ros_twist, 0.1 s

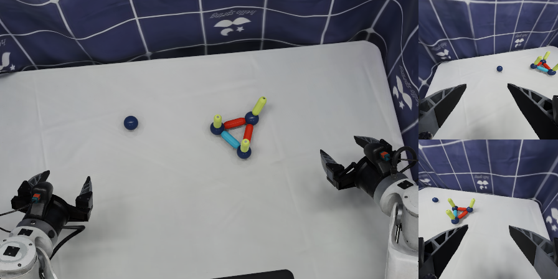R 372 -275 143, 77 32 -55, 33 -94 -8, 80. L 360 296 163, 79 -23 -57, -28 -96 0, 80. Camera 19 42 1229, 35 -4 -94, -11 -99 0

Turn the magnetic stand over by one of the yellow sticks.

right_twist: {linear: {x: 0.134, y: 0.209, z: -0.068}, angular: {x: 0.67, y: -0.02, z: 0.62}}
right_gripper: {position: 0.080}
left_twist: {linear: {x: 0.000, y: 0.000, z: 0.000}, angular: {x: 0.00, y: 0.00, z: 0.00}}
left_gripper: {position: 0.080}
